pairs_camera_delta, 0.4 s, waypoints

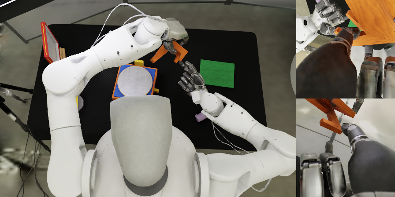R 154 -150 1086, -56 -73 -39, 43 14 -89, 36, tips -44 -74 200, -42 -120 200, -22 -79 98, -2 -81 91, 17 -86 81. L 123 -209 1032, 14 34 93, 61 -77 19, 25, tips -42 80 194, -42 114 195, -24 80 97, -4 80 92, 15 86 82. Camera 1218, 0 -31 -95

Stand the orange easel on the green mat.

R: position x=+0 y=+0 z=+0 rotation rx=-0.1 ry=-0.1 rz=-0.1 grip=-1 | L: position x=+3 y=-1 z=-1 rotation rx=+0.3 ry=+0.3 rz=-0.1 grip=-25 thumb thumb_x=+0 thumb_y=+0 thumb_z=+0 index index_x=+0 index_y=+0 index_z=+0
